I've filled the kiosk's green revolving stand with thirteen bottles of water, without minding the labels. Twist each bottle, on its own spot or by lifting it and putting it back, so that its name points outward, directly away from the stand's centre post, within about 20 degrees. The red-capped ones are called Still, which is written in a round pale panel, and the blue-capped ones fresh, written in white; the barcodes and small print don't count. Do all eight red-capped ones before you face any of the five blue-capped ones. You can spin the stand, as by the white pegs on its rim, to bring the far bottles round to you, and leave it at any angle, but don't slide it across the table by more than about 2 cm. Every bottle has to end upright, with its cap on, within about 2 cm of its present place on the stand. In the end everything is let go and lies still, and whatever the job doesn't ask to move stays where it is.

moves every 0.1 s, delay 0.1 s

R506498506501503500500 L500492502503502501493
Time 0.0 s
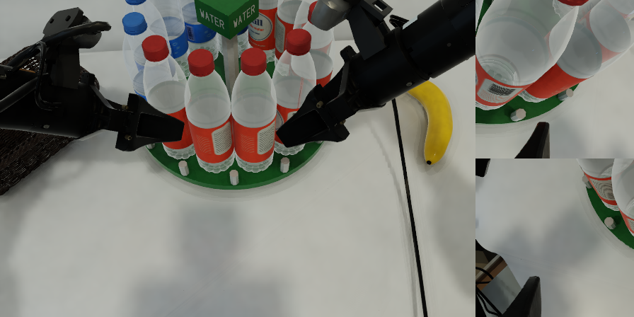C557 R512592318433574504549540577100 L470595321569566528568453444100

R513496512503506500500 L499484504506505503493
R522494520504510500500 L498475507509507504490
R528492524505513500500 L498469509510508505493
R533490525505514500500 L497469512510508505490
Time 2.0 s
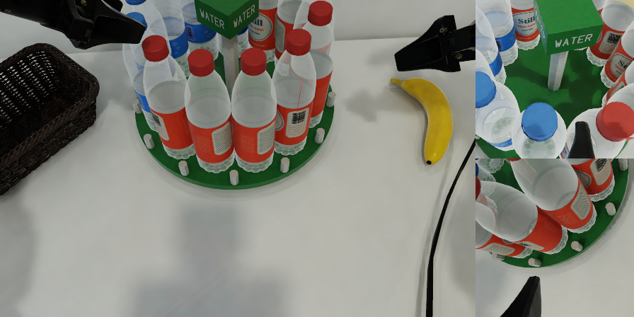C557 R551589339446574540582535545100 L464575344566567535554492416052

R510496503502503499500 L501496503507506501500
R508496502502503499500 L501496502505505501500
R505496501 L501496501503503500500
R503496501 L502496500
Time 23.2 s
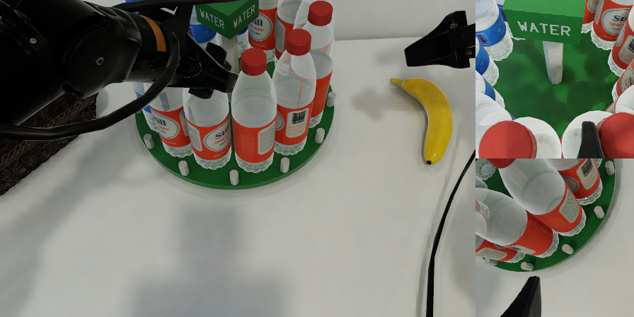C557 R553588339448574543584534543100 L486586337532572561588501452047

L496505503498483502500
L496507504498488502500
L495508506498491503500
L496508505498495503473
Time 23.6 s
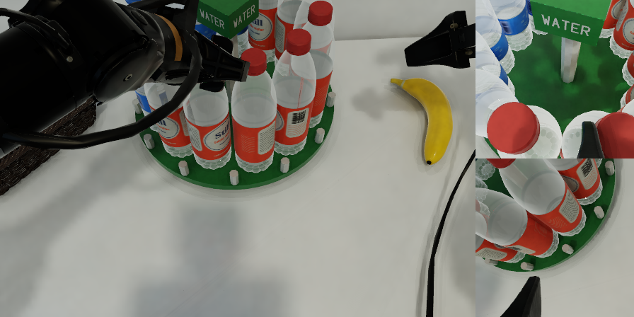C557 R553588339448574543584534543100 L485586338524572565594501465047

L497508503498497503473
L498508502498499502486
L498508501498499502491
L498508501498499502491
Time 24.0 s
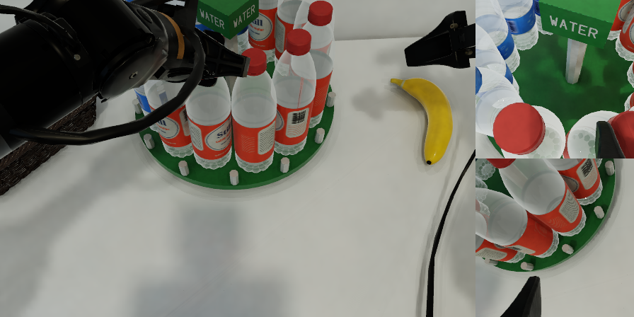C557 R553588339448574543584534543100 L485585338522572565594501467029

L498508501498499502491
L502494506501504501490
L506479510504508500490
L507476509505515500490
L506474507505520499490
L506475505506523498490
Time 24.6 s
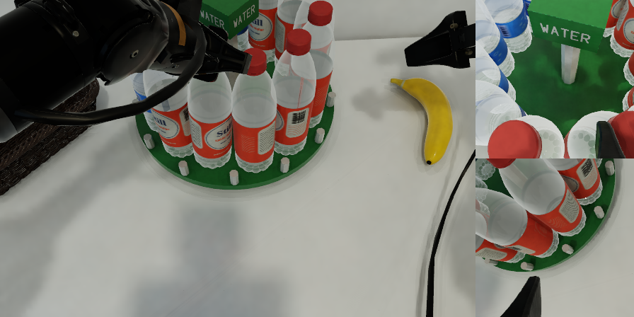C557 R553588339448574543584534543100 L486585340527575560590502456029

L507475506507524497490
L507475505508524496490
L506476505509524496490
L505476503508524496490
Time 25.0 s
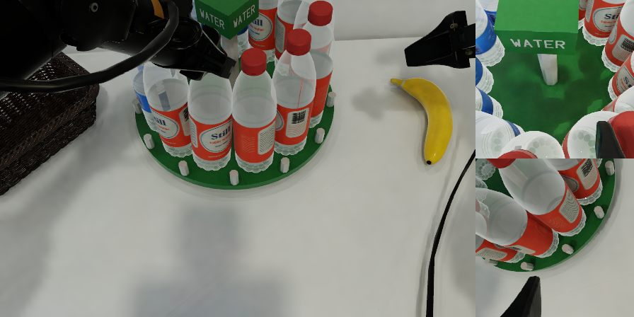C557 R553588339448574543584534543100 L487585339542577549575501434029

L505477502507524496490
L505478500507524496490
L506478498506524496490
L506479498506523496490
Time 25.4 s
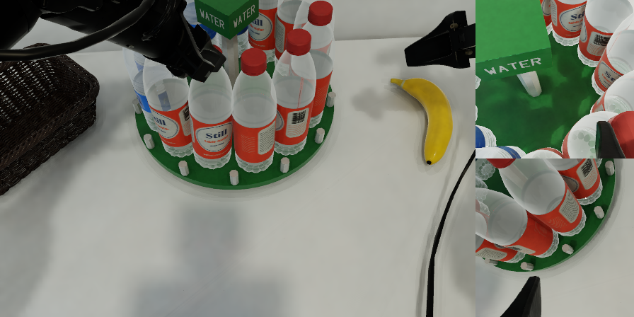C557 R553588339448574543584534543100 L487585339554577535554501416029

L506480497505523496490
L506480496505524495490
L506480496504524495490
L506480496504517495490
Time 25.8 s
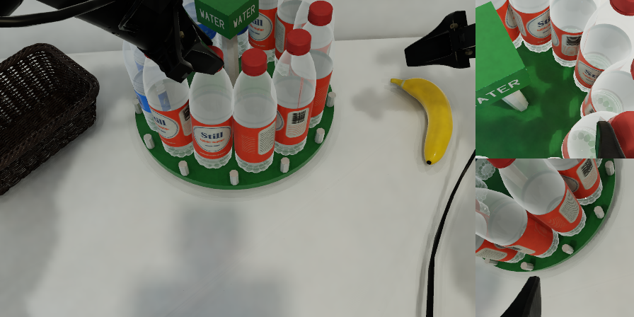C557 R553588339448574543584534543100 L487585338561577519530500405029

L506480496504510495490
L505487496503507495490
L505494497503507495490
L503502496502506497519
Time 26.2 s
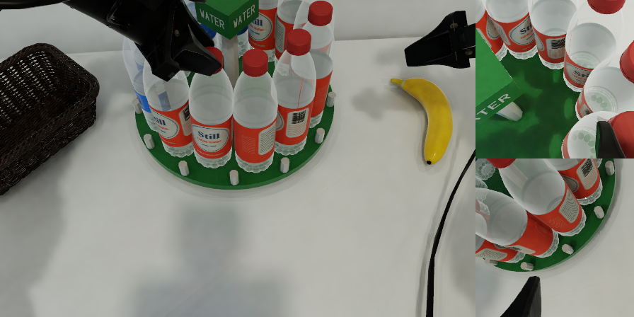C557 R553588339448574543584534543100 L487585338563577514520501402029

L500511495500504499519
L500500496500494499512
L499487498501484498500
L504477498502477497500
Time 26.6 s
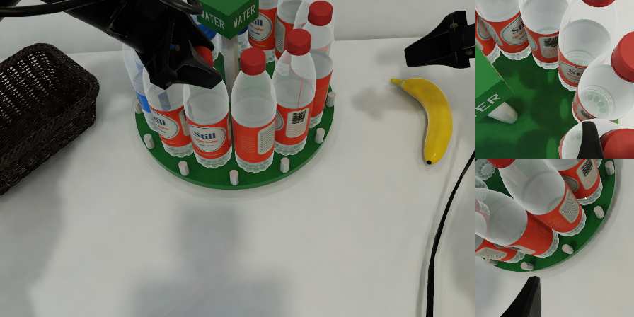C557 R553588339448574543584534543100 L487587337563576515523500403047

L509475498503475497500
L516483497503474497500
L519490497503475497500
L515494499503481497500
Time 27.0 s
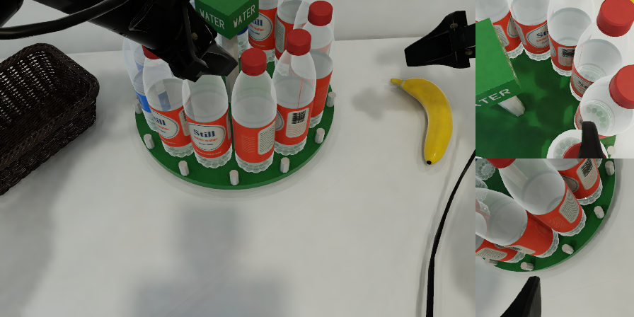C557 R553588339448574543584534543100 L492581335557575533548502412047

L512495500503483497500
L510495500503484498500
L510495499503484498500
L507494500503488498500
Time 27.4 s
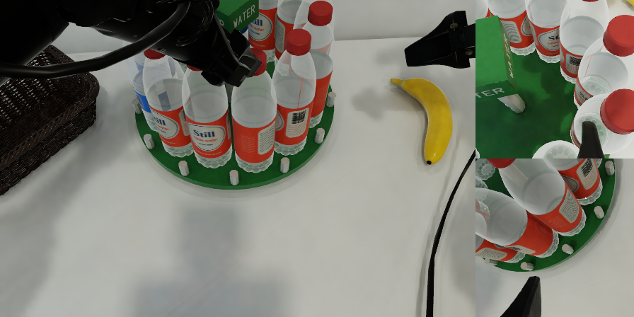C557 R553588339448574543584534543100 L497581335550575544563503422047

L506494500503487497500
L505494500504484497500
L505494500504483497500
L504493501504480497500
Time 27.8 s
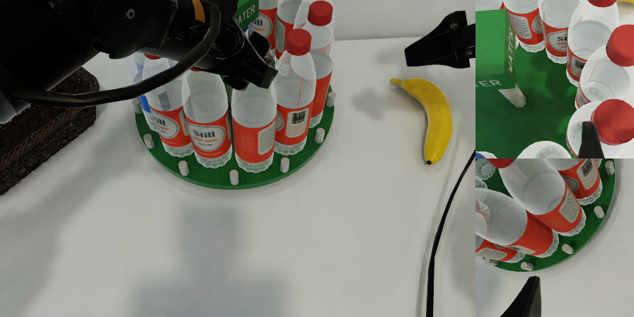C557 R553588339448574543584534543100 L499582334543574552575503434047

L504493501504478496500
L502494501503484497500
L499496502502491498500
L498498502501497500500
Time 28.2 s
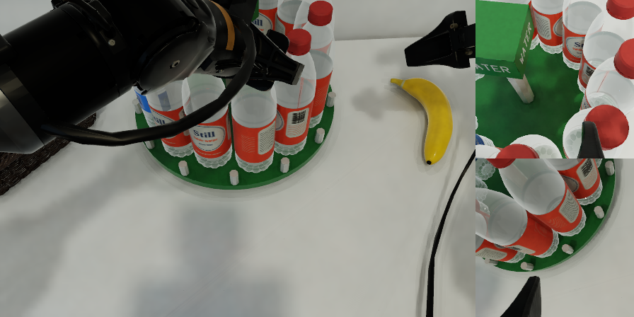C557 R553588339448574543584534543100 L501580334535571561586503448047

L499498502
L499498501
L499498501
L499498501
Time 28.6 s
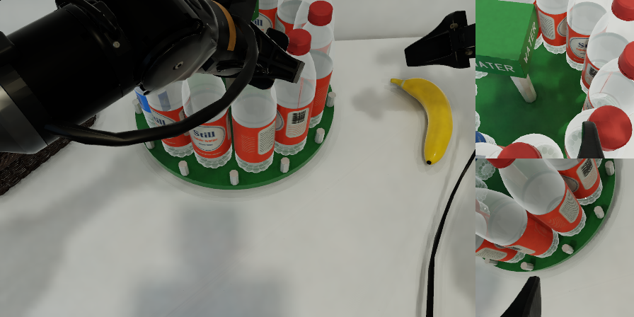C557 R553588339448574543584534543100 L500580334534571562586503449047

hold
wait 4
L499500500500492500500
L499500500499484500500
L499500500498478499500
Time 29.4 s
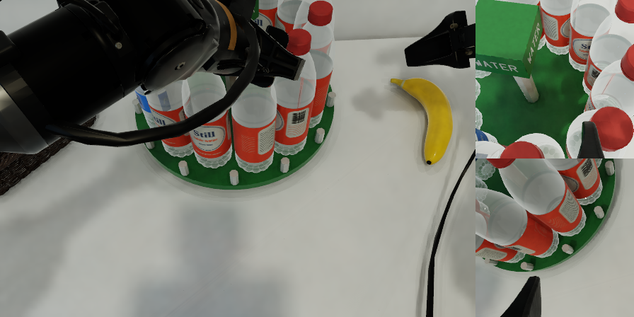C557 R553588339448574543584534543100 L500579334530571564589503455047

L498501501497476499500
L499510506497476500500
L500519511497476500500
L500523510498478500500
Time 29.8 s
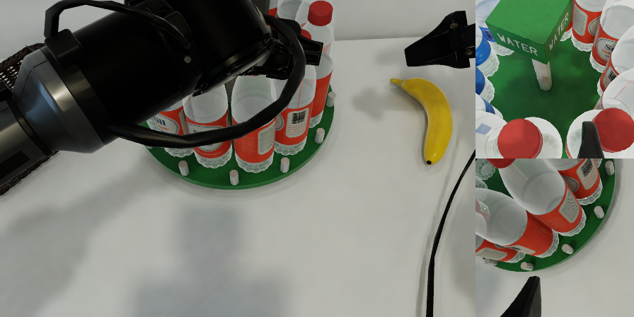C557 R553588339448574543584534543100 L500581336512572568598502480047

L500522507498480500500
L500514503499487500500
L499509501499492500500
L499504500500496500473
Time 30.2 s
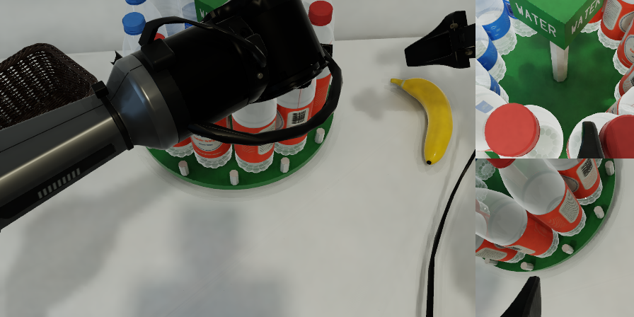C557 R553588339448574543584534543100 L501587338500573568600502498047

L500502499500498500474
L500501499500499500486
L501502499500500501490
L501501499500500501490
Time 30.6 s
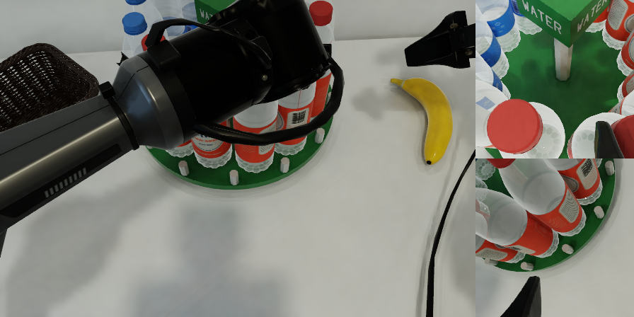C557 R553588339448574543584534543100 L500587338499573568600502499030

L501501499500500501491
L503488503502504500490
L504474508505509500490
L506471508505516500490
L506469507505522498490
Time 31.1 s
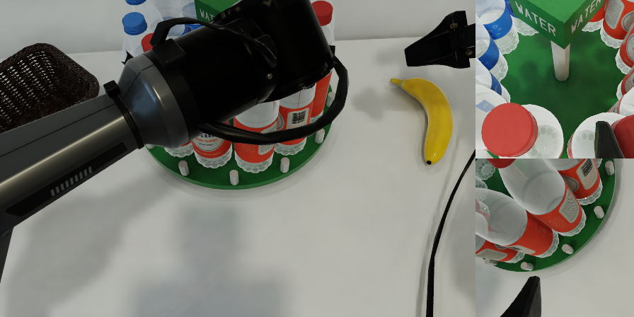C557 R553588339448574543584534543100 L501587338500574567600506493030

L507469507505526496490
L508470506506527494490
L508472503506527494490
L509474502506527494490
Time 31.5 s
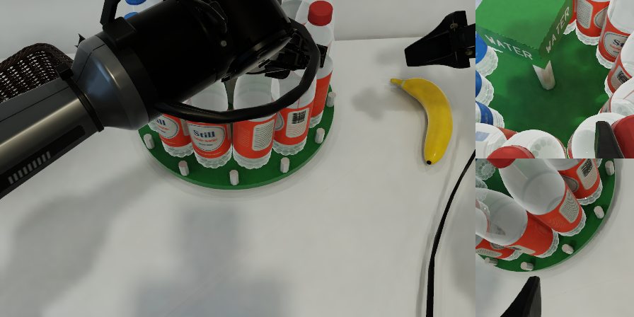C557 R553588339448574543584534543100 L502586340517576563594506467030

L509473501507527493490
L510471500508526492490
L509469501508526492490
L509468501508525492490
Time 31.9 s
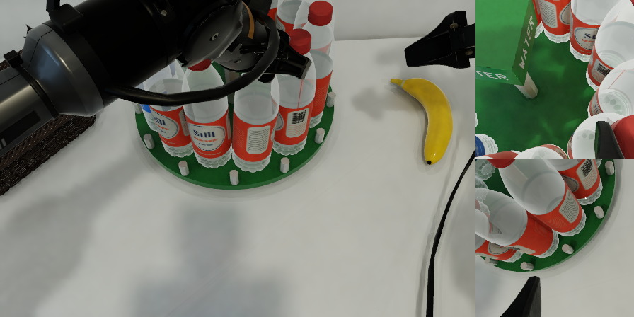C557 R553588339448574543584534543100 L503587339533578553582504443030

L508468501508525492490
L507468501508524492490
L506468501508524492490
L506469501508523492490
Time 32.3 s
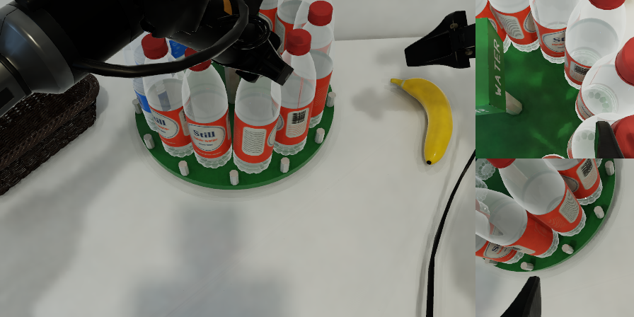C557 R553588339448574543584534543100 L503587339547578540563502422030

L506471500507523492490
L506473500506523493490
L506474499505524493490
L506474498505524493490
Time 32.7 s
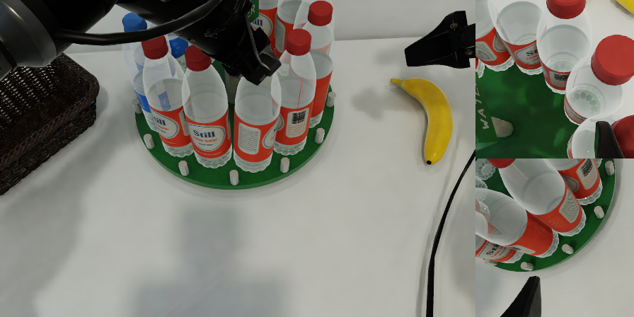C557 R553588339448574543584534543100 L504586338557578525539501408030

L506475497505524493490
L506475497504523493490
L506475497504516493490
L505476498504508493490
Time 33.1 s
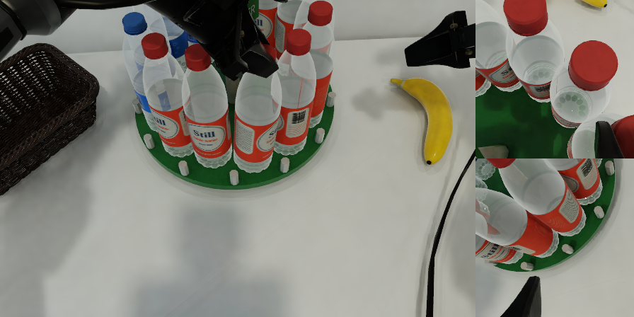C557 R553588339448574543584534543100 L504586337562578508515499401030

L505483498504506493490
L505490500504506492490
L505490501504505492490
L503492500503503494518
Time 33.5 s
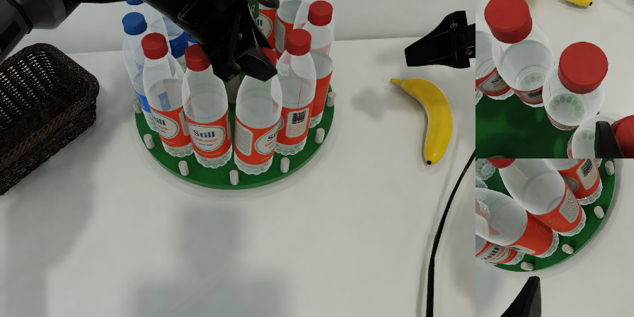C557 R553588339448574543584534543100 L504587336564577504507499400030

L501495499502501496518
L500499499502500498511
L498502499
L498503499501500499500
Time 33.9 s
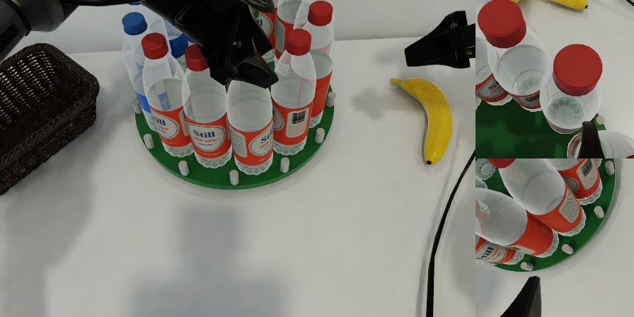C557 R553588339448574543584534543100 L504588336564577504506500400047

hold
L496498502501493498500
L494497503501487498500
L494496504501486498500
